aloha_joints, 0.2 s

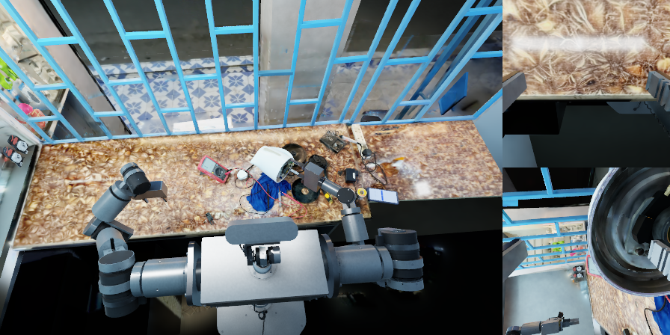R joints 112 -101 87 81 55 -47 -149, 508 -197 158, 67 72 -16, -15 -8 -99, 78. L joints -125 -58 131 -116 -52 117 -55, 370 447 176, -1 0 -100, 1 -100 0, 78. Camera -110 17 1332, 47 -1 -88, -6 -100 -2
[-2.183, -1.018, 2.287, -2.025, -0.908, 2.035, -0.963, 0.99, 1.947, -1.760, 1.518, 1.410, 0.952, -0.827, -2.603, 1.00]

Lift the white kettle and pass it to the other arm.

[-2.191, -1.022, 2.288, -2.023, -0.911, 2.039, -0.966, 0.99, 1.947, -1.753, 1.519, 1.408, 0.957, -0.832, -2.609, 1.00]
